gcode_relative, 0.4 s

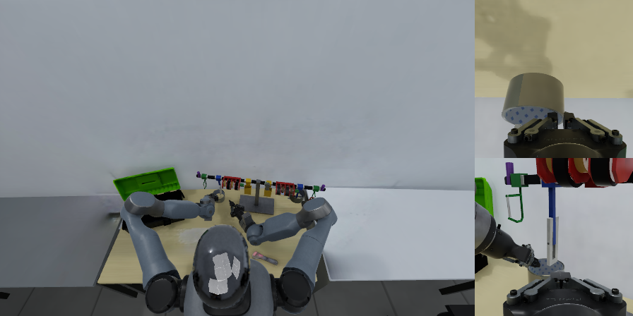R 528 29 143, 83 50 -26, 51 -86 0, 0. L 624 145 80, 76 -1 -65, 2 100 0, 9. Camera -111 -51 1242, 68 2 -74, 0 -100 -3

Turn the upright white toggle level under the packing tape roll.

T2 G91 G1 X-1.3 Y-7.5 Z2.1 A-0.2 B-1.2 C1.8 S0.0
